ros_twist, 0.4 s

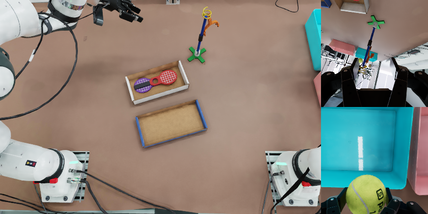R 567 -752 174, -1 3 -100, -100 3 1, 68. L 599 147 309, 1 -77 -64, 94 22 -24, 62. Camera -65 22 1036, 33 4 -94, 1 -100 -4

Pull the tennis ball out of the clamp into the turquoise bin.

right_twist: {linear: {x: 0.007, y: -0.117, z: -0.032}, angular: {x: 0.00, y: 0.00, z: 0.02}}
right_gripper: {position: 0.028}
left_twist: {linear: {x: -0.001, y: -0.001, z: -0.004}, angular: {x: 0.00, y: 0.00, z: 0.00}}
left_gripper: {position: 0.062}
